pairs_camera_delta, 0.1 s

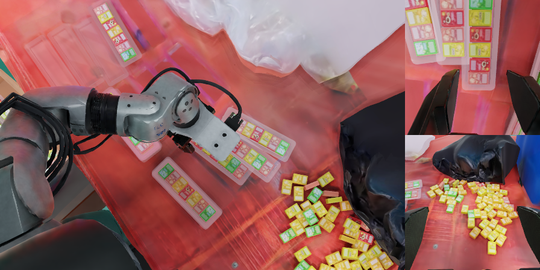R 73 271 723, 72 -54 43, 65 74 -16, 82. L -6 5 903, 21 36 91, -63 77 -15, 45. Camera 933, 0 -19 -98

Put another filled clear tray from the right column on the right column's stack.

R: position x=+0 y=+0 z=+0 | L: position x=+1 y=-4 z=+5 rotation rx=+0.2 ry=+0.0 rz=-0.4 grip=+1
